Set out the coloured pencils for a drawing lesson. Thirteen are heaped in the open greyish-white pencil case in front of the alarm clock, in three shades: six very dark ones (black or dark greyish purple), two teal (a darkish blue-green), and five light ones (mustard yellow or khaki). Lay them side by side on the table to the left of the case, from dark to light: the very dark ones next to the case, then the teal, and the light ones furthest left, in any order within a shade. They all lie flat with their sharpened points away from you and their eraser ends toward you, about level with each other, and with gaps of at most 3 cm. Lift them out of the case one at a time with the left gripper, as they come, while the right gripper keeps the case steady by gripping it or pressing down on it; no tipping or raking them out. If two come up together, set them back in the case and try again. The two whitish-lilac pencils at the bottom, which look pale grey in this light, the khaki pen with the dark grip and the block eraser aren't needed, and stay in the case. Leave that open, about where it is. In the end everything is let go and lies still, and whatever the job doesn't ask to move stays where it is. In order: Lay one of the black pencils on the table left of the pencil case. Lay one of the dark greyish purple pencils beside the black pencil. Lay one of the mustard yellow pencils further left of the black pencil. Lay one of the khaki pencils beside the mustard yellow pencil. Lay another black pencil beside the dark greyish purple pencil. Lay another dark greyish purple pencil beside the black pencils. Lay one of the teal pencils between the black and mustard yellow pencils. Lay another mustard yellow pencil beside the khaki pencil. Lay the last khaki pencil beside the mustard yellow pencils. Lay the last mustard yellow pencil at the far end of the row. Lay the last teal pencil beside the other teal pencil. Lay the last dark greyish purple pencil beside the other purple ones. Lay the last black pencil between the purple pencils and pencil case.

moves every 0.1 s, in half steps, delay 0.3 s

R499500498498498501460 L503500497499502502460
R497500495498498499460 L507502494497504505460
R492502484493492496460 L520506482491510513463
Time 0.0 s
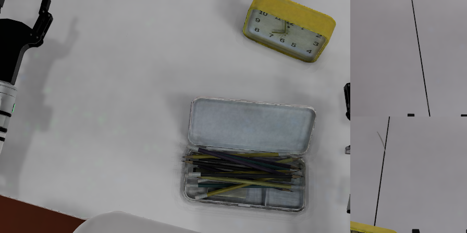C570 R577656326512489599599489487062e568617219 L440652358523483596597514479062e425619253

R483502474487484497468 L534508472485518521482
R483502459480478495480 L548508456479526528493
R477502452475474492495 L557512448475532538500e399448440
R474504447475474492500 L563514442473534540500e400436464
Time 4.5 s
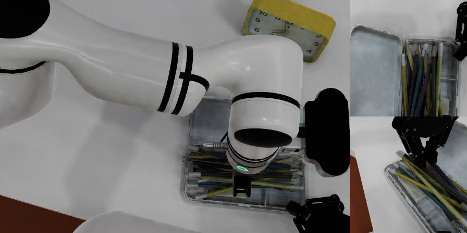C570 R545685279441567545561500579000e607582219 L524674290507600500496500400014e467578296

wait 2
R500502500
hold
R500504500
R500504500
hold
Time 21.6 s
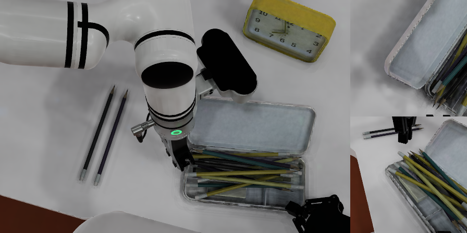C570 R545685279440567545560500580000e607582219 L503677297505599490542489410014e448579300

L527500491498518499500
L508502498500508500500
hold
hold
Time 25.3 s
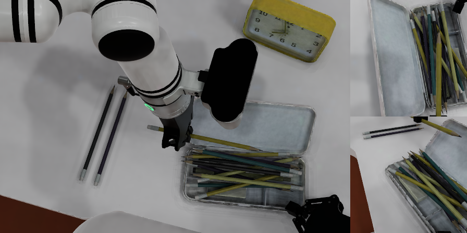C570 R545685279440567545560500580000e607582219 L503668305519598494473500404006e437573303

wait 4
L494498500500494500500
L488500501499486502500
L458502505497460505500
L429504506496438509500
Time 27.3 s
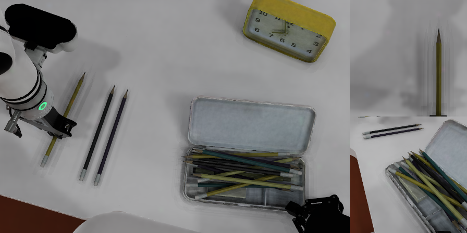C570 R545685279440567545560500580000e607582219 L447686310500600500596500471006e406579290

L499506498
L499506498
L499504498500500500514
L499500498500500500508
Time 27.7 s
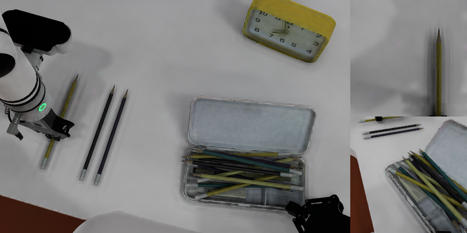C570 R545685279440567545560500580000e607582219 L447688310500600500596500473006e407581290

hold
hold
hold
hold
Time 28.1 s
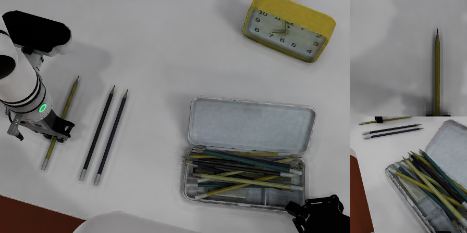C570 R545685279440567545560500580000e607582219 L447689310500600500596500473014e407581290

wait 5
L500498500
L514490496500508500500
L528482495501516498500
L569472486503534495500
L596468479505546495500
L631466470504554493500
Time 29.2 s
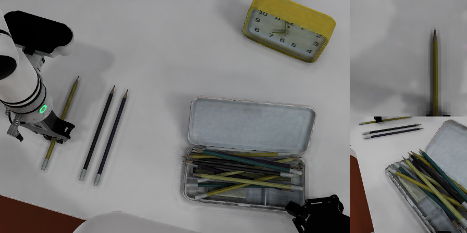C570 R545685279440567545560500580000e607582219 L448687309500600499595500470014e408580290

L638468466504556493500
L648472465504558493500
L646478464504556493500
L646486464502554493500
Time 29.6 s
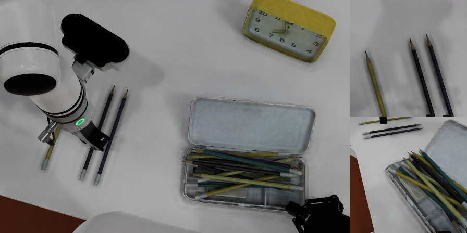C570 R545685279440567545560500580000e607582219 L472680304505600502578498438014e420580296

L644494464503554495500
L644498464505554495500
L647500461504554493500
L645500462502552493500
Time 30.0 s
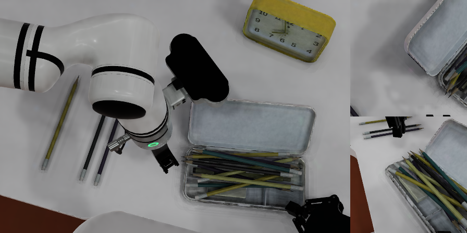C570 R545685279440567545560500580000e607582219 L500677297509600501547497412014e443581299

L643500462502552493500
L620500469502546493500
L599500474503542495500
L559500487503526497500
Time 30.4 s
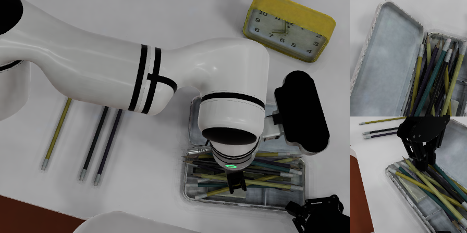C570 R545685279440567545560500580000e607582219 L529677290514599499508498400014e465581295

L530500490501512498500
L510502497
L507500496e508490498
L504500499e504490501
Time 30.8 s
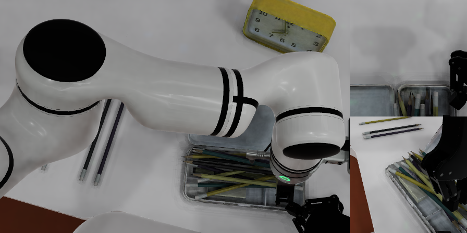C570 R545685279440567545560500580000e607582219 L542677287516599498488500401014e478580288

L503498503
L501500504
hold
hold
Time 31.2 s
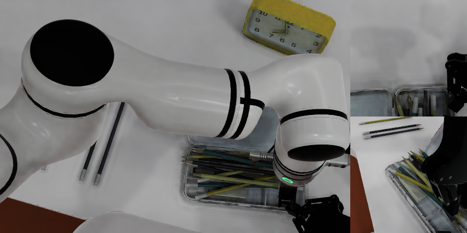C570 R545685279440567545560500580000e607582219 L543677286516599497486499401014e479579288

hold
L506512500
L510524499
L509526496
L507522494
L503512497500498500495
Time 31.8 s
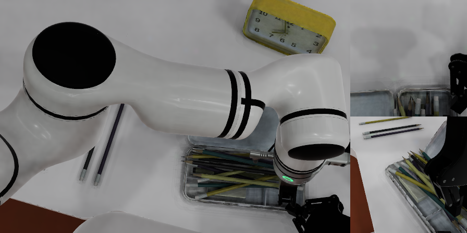C570 R545685279440567545560500580000e607582219 L543679287516599498486500401014e479580287

L501506498500498500495
L502502499500500500495
L499502498500502500495
L501500498500500500495
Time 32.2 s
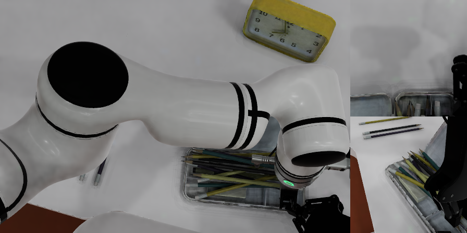C570 R545685279440567545560500580000e607582219 L544682286516599498487500401010e481582285

L501500498500500500495
L500500500500500500495
L500500500500500500495
L500498500500500500507
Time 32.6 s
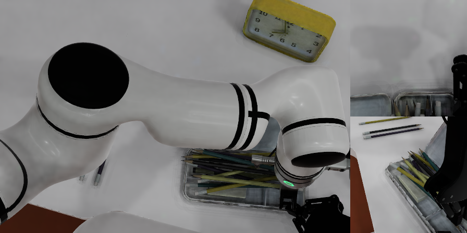C570 R545685279440567545560500580000e607582219 L544682286516599498487500401006e481582285

L502496499
L494486502e497478513
L490478503500502500500e490470523
L462468522501506498500
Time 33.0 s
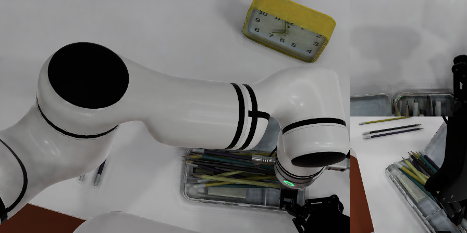C570 R545685279440567545560500580000e607582219 L544682286516599498487500401006e480581286

L440462530499508498500
L407460547499508498500
L390458552499508498500
L378466557501508498500
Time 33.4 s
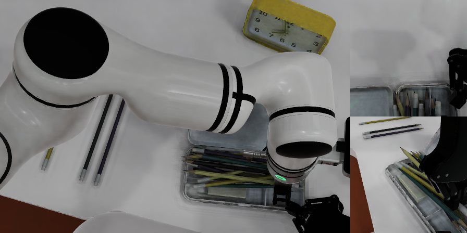C570 R545685279440567545560500580000e607582219 L537676289517599497484500401006e472576292

L380472554499508498500
L398484545499508498500
L418490540499506498500
L452496521
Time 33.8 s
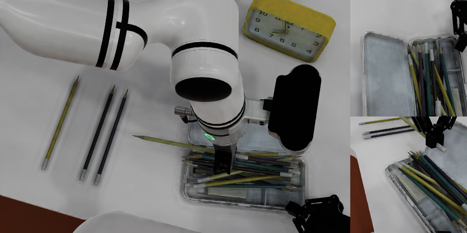C570 R545685279440567545560500580000e607582219 L515669299518598495476500403006e451571302

L476498512
L496498501
hold
hold
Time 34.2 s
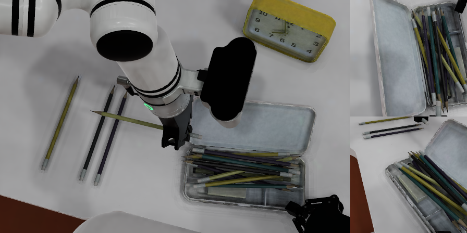C570 R545685279440567545560500580000e607582219 L503668304519598495474500404006e438569304

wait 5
L494500500500508500500
L487500499500514500500
L452502500502538501500
L421504498502562501500
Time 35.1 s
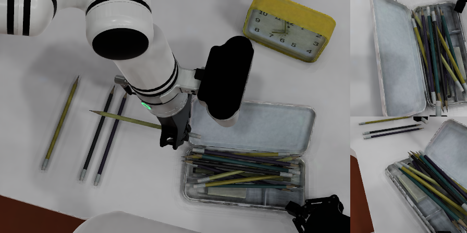C570 R545685279440567545560500580000e607582219 L503668304519598494471500404006e435568303

L382516498503574503500
L361526497503580503500
L348536496502580506500
L348542496502582506500
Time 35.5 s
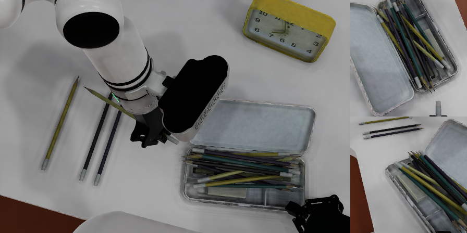C570 R545685279440567545560500580000e607582219 L489669304516598489433503426006e427568302

L350546496503582505500
L352546497503580505500
L382546498503570503500
L409546499503558503500
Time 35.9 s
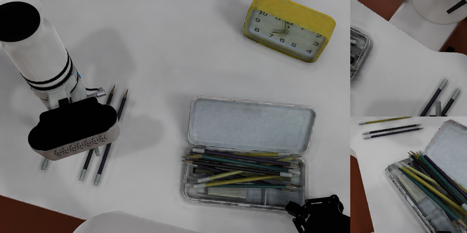C570 R545685279440567545560500580000e607582219 L459677303505599485402502482006e413568297

L452538498501534502500
L477530498499512502500
L498520501
L498512499
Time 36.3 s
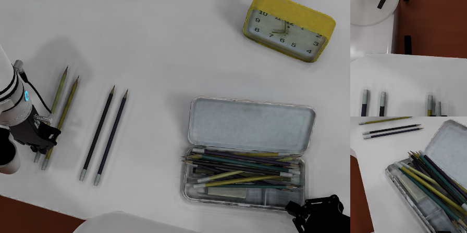C570 R545685279440567545560500580000e607582219 L440686303496599486403500525006e406570293

L498506501
L498506499
L498504499500500500514
L499500498500500500508
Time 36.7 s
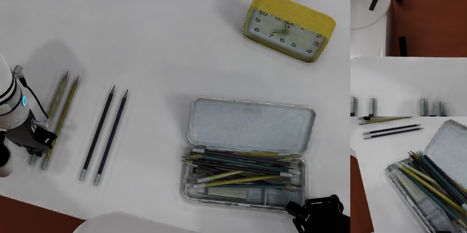C570 R545685279440567545560500580000e607582219 L440688303497599486404500527006e406572293

hold
hold
hold
hold
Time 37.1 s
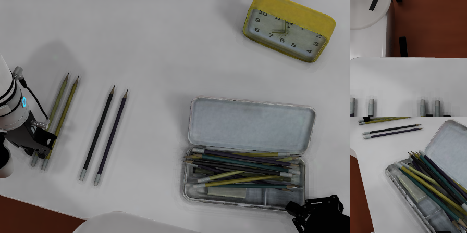C570 R545685279440567545560500580000e607582219 L440688302497599486404501526014e406572293

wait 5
L500498500
L514490498502490499500
L528484497502482499500
L571476494503466495495
L603470492506448492495
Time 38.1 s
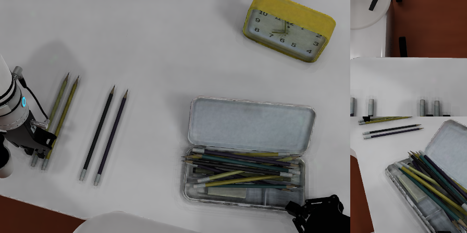C570 R545685279440567545560500580000e607582219 L440688302496599486403500523014e407572293

L638468482506444490495
L652470479506444492495
L660474479506446490504
L657478477506448490505
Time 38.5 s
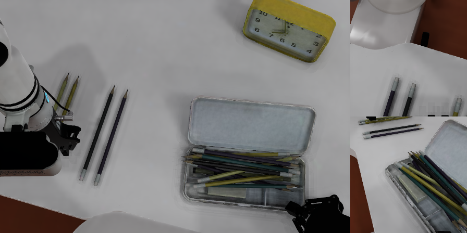C570 R545685279440567545560500580000e607582219 L455683301502599489400501491009e410571295

L655486476506446492500
L657494475506446492500
L656498473506444492500
L655500476506444492500
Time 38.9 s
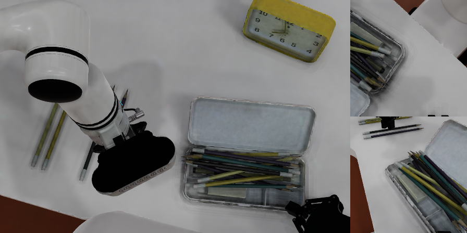C570 R545685279440567545560500580000e607582219 L489678298511599499418509444010e430576300

L653500474504444493500
L649502475504442493500
L626502477505444495500
L602504477505450497500
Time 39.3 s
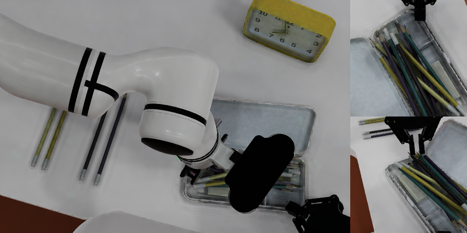C570 R545685279440567545560500580000e607582219 L516677295515599508446515417010e453582298

L560504486503468497500
L530502490502484499500
L510502497500494500500e519482493
L503500497e509484502
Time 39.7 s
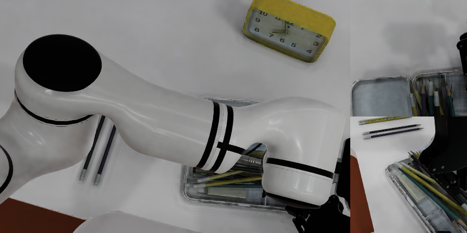C570 R545685279440567545560500580000e607582219 L541678291514597518484520403010e477584287

L499498504
hold
hold
hold
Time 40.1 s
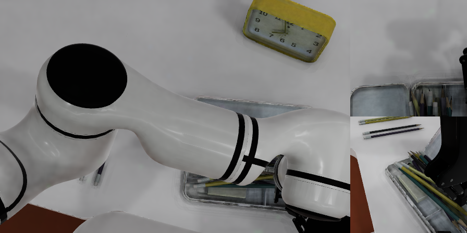C570 R545685279440567545560500580000e607582219 L542678291514597518486520403010e481582285

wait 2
L502508499
L502514499
L502514499
L500514500e509492496
L501516502e512488497
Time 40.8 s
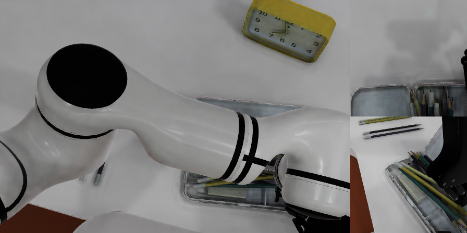C570 R545685279440567545560500580000e607582219 L542678291514597518486520403010e481582284

L502510506
L502506508
L501508502
L500508500
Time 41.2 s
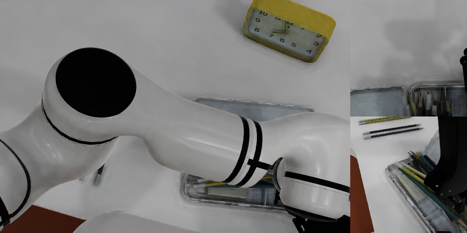C570 R545685279440567545560500580000e607582219 L542681291514597518486520403010e482582284

L500508500e510490497
L500508500e510486497
L502502506
L502500506
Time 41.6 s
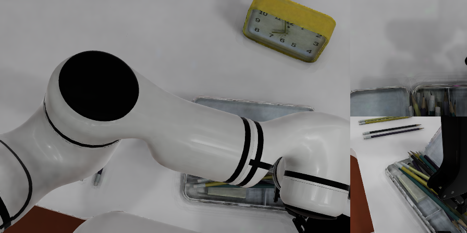C570 R545685279440567545560500580000e607582219 L542683291514598517486519403010e483582283

hold
hold
hold
hold
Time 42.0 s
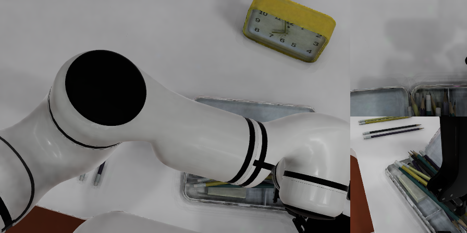C570 R545685279440567545560500580000e607582219 L542683292514597518486520403010e483580283

hold
hold
hold
hold
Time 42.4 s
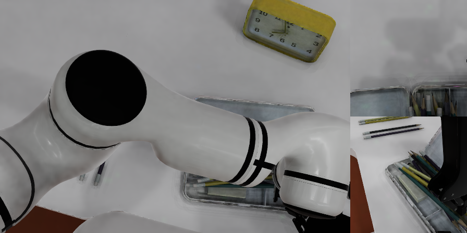C570 R545685279440567545560500580000e607582219 L543683292514597518486520403010e483580283

hold
L500502500500500500495
L500500500500500500495
L500500500500500500495
L498500501500500500495
L498500501500500500495
L500500500500498500495
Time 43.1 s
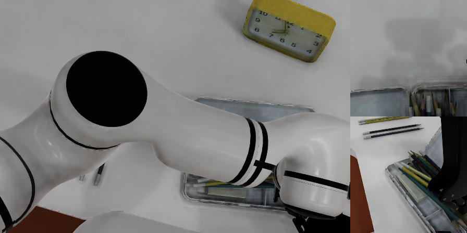C570 R545685279440567545560500580000e607582219 L543683292514597518486520403005e484580283

L500498500500498500507
L500496500
L494486502
L489476505498502499500
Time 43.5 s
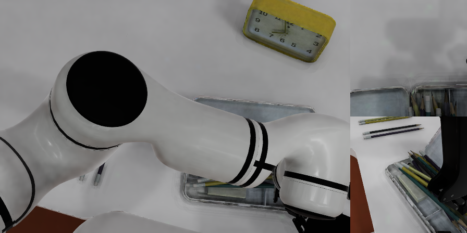C570 R545685279440567545560500580000e607582219 L543683292514597518486520403005e483580283

L462464514493504498500
L440458522489506499500e433456567
L408458535487508499500e402452575
L393456541487508497500
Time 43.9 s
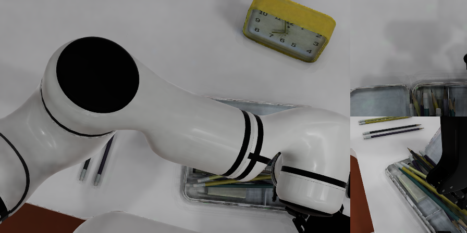C570 R545685279440567545560500580000e607582219 L540679292515598515485518403005e478577288

L381464544485506498500
L385470541484506496500
L402480536486504495500
L419488532489504497500
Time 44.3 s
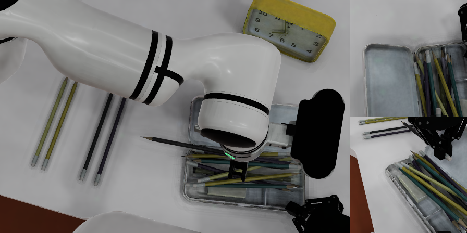C570 R545685279440567545560500580000e607582219 L520671298516599504477508403005e458570300

L453494518491502498500
L474498511
L493500504
L497500503
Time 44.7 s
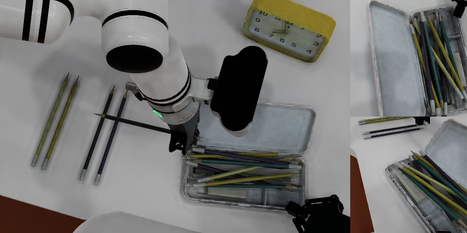C570 R545685279440567545560500580000e607582219 L504668304518598495473501404005e440567304

hold
hold
hold
hold
